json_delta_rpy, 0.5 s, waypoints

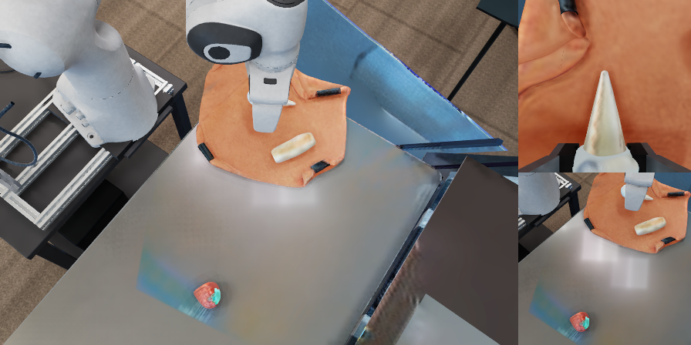R 234 171 28, -6 -4 -100, 53 -85 0, 35. Camera 502 -226 795, -22 31 -92, 81 58 0

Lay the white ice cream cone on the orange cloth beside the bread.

{"arm": {"position": {"x": -0.4, "y": -0.4, "z": 11.2}, "rotation": {"roll": 0.0, "pitch": 0.0, "yaw": 0.1}, "grip": 0.75}}
